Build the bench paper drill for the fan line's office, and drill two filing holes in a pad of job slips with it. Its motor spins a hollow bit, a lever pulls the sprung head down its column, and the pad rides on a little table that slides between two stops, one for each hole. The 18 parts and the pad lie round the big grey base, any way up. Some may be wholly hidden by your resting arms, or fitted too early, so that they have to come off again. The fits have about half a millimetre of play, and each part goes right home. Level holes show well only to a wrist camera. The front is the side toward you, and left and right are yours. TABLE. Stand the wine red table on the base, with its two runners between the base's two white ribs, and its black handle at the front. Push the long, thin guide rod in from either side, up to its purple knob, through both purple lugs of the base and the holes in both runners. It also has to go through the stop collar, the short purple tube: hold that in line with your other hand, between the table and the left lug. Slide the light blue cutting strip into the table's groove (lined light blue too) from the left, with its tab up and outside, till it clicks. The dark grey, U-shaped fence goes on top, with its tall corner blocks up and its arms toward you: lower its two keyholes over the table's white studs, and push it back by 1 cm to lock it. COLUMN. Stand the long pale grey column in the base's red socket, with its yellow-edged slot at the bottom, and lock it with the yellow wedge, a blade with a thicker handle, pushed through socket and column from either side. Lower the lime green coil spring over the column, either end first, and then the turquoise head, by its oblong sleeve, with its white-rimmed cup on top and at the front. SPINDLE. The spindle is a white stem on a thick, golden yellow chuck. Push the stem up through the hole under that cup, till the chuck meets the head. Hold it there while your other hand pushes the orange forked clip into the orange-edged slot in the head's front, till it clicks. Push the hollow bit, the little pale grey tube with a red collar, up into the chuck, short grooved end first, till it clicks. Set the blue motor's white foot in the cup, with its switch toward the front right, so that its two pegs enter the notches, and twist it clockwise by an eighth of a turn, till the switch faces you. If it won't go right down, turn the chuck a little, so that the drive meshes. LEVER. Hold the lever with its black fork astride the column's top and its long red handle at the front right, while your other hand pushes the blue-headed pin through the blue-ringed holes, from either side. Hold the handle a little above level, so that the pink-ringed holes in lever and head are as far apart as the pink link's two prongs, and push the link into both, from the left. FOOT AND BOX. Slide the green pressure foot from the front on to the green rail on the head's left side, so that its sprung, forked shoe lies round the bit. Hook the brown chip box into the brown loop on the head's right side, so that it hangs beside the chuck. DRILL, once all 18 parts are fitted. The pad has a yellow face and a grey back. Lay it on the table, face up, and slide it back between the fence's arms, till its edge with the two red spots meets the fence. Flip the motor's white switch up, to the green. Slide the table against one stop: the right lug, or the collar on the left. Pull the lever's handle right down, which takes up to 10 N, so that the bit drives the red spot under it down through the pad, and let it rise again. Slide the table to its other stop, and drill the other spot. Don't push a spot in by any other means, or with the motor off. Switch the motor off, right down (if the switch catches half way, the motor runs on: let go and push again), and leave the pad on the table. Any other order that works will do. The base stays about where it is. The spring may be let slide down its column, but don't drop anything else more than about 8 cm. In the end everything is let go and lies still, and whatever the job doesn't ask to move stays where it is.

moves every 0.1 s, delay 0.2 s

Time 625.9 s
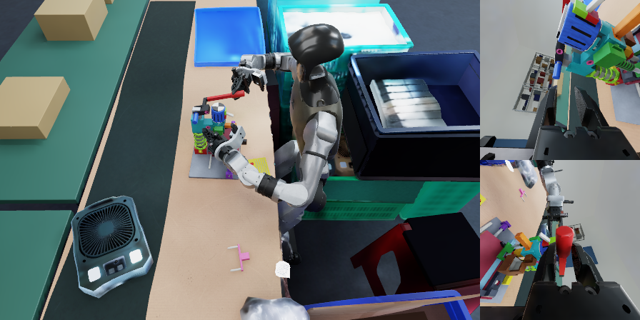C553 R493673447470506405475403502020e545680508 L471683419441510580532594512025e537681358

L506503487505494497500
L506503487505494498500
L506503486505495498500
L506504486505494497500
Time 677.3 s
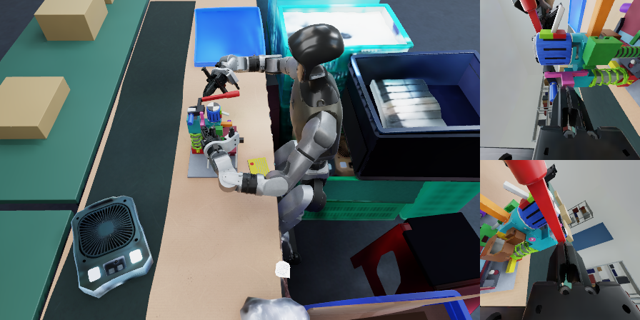C553 R468678453454511412451414515000e531679504 L468686428462508592504600493000e524688373

R513498483499492502500 L510501518500507500500
R513498483499492502500 L510501518500507500500
R513498483499491502500 L510501518500507500500
R513498483499491502500 L510501518500507501500
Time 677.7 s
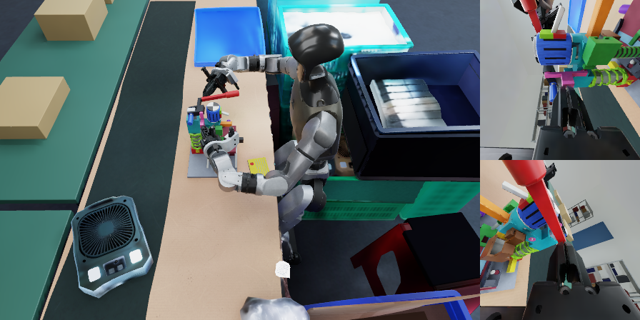C553 R467678453453512412451414515000e531679504 L468686428462508592504600493000e523687373

R513498483499491502500 L510501517500507501500
R513498483498491503500 L510501517500507501500
R513497483498492503500 L510501517500507501500
R513497483498492503500 L510501518500507500500
R513498483499492502500 L510501517500506500500
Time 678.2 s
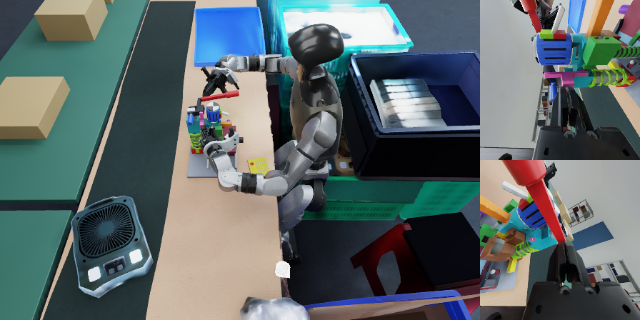C553 R467678453454512412451414514000e531679504 L468686428462508592504600493000e523687373

R513498483499491502500 L510501517500506500500
R500500500500500500500 L500500500500500500500
hold
L501501497
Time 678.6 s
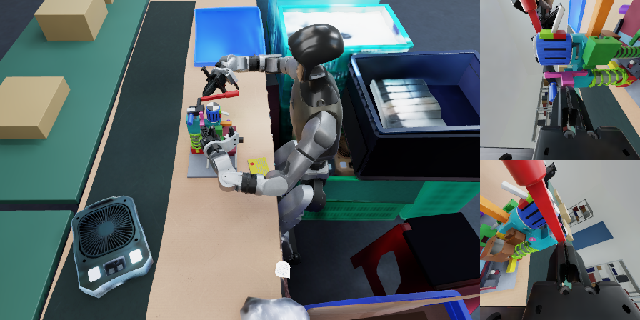C553 R467678453453512412451414515000e531679504 L468686428462508592504600493000e523687373

R501500498
R501500498
R501500498
R501500498
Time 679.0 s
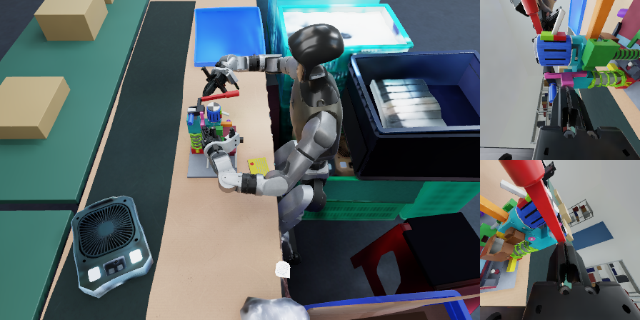C553 R467678453453512412451414514000e531679504 L469686428463507593504600494000e523687373

R501500498
R501500498
hold
R501500500 L500501498
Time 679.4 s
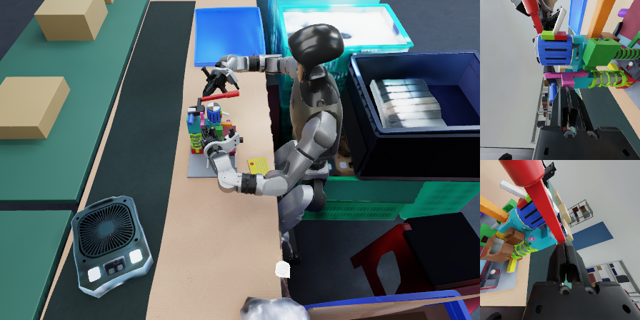C553 R467678453453512412451414515000e531679504 L469686428463507593504600494000e523687373

R501500501 L500501496
R501500503 L500500495
R501500504 L500500495
R501500505 L500500495
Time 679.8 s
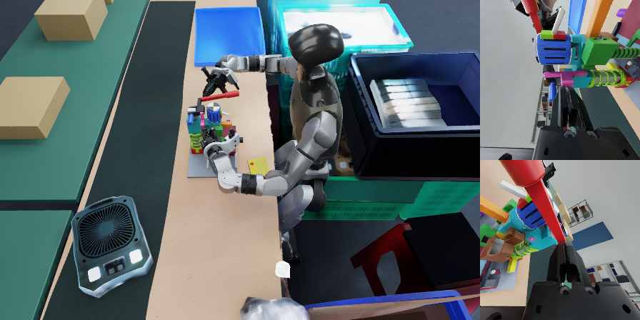C553 R468678453454512412451414514000e531679504 L469686427463508593504600494000e523687372

R500500507 L500499494
R499499508 L500500494
R498500508 L500500496
R498500506 L500500498
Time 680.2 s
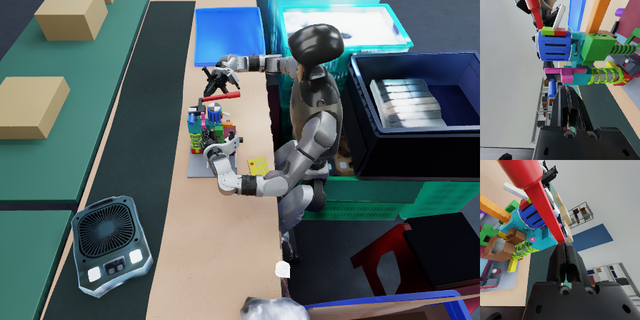C553 R468678453455511411452413513000e531679504 L469686425463508593504600493000e523686372

R498500506
R498500506
R498500505
R498501504
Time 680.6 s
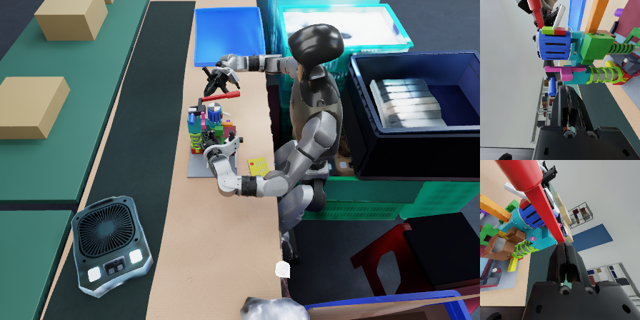C553 R468678454455511411452413513000e531679504 L469686425463507593504600494000e523686371

R498501503
R499500502
hold
hold
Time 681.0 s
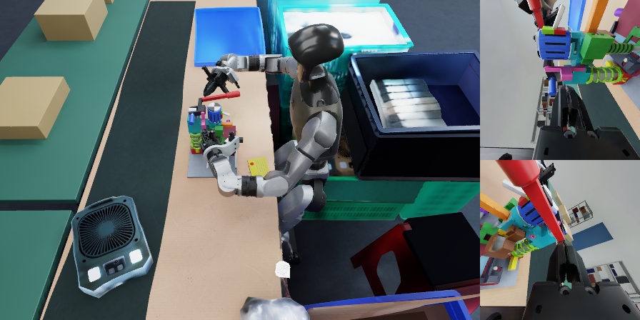C553 R468678455454511412451414515000e531679504 L469686424463507593504600494000e523686371

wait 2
R497503501498501497500 L495496498499496500500
R494506502496502493500 L491493496499492500500
R491508503494503490500 L488488495500489500500
R492507502495502491500 L490489496501491500500
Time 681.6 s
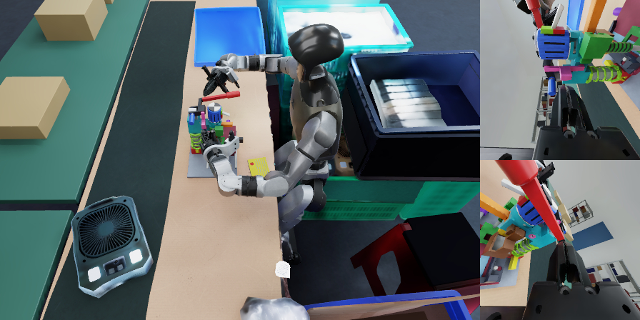C553 R467679456453511412449416517000e531679504 L468686424460509591504600492000e524686371

R492508499495502491500 L488490498501491500500
R491509495495501491500 L487491500500490500500
R491511493495501490500 L486491502500490499500
R491510494495501490500 L487492503500491499500
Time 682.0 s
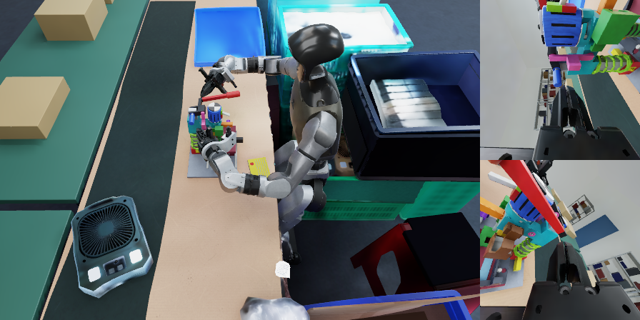C553 R464681456452511413441423523000e530680502 L463682423450509586504600492000e525687371

R493510493495500490500 L492496502500494499500
R494509491495500491500 L497497501
R496509490496499491500
R496508491497499492500
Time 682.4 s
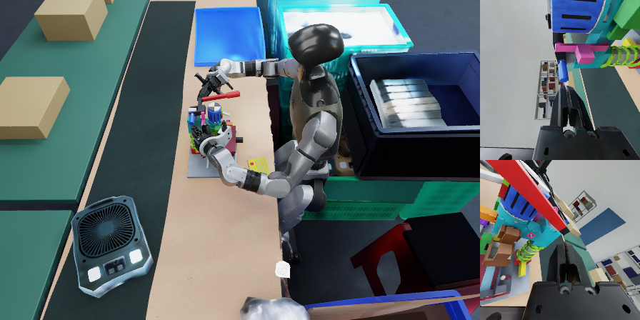C553 R462684454453511413433432528000e528682500 L460680423443510581506600492000e525688372

R496507491497499493500
R497506492497499495500
R498505492497499496500
R499504492498499496500
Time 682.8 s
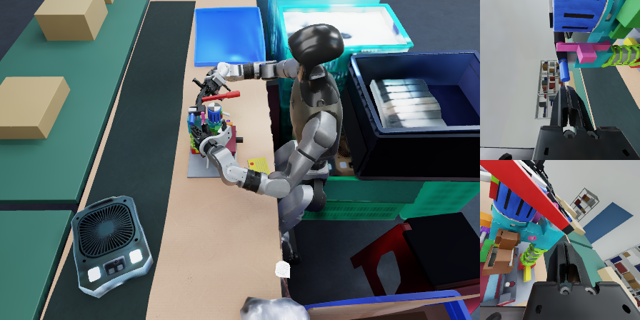C553 R461686451454511412427439530000e526683498 L460680423443510581506600492000e525688372

R499503492498498496500
R499503492498498497500
R499503491498498497500
R500504492499499497500
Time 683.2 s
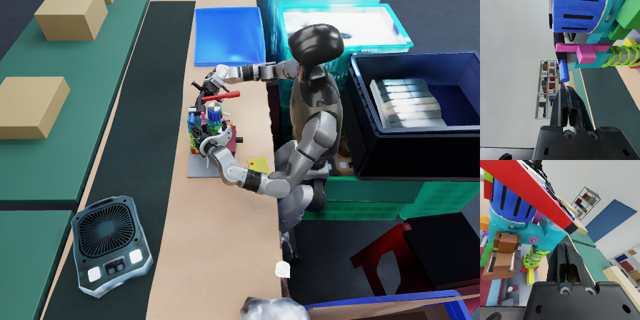C553 R460687450455511411424443532000e525684497 L460680423443510581506599492000e525689372

R500503492499499497500
R500502491498498497500
R499502490498498497500
R499502491498498497500
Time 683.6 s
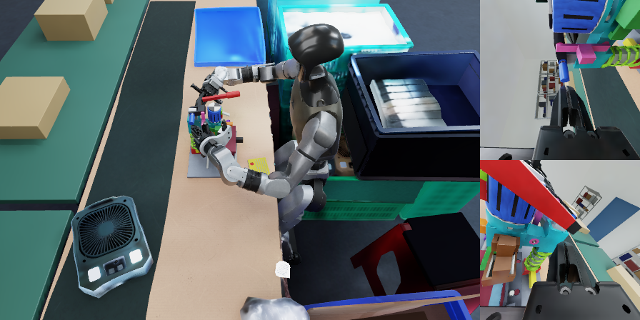C553 R460689448456511411422446532000e525684496 L460680423443510581506599492000e525689372

R499503492499499497500
R500503492499498497500
R500502492499498498500
R500501493
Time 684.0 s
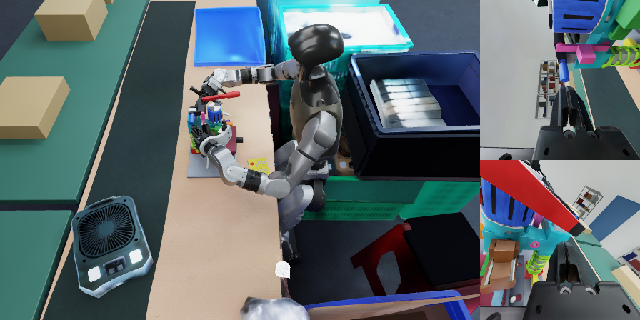C553 R459689446457511411420450532000e524684495 L460680423443510581506599492000e525689372

R500501495
R500500496
R501500496
R501500495
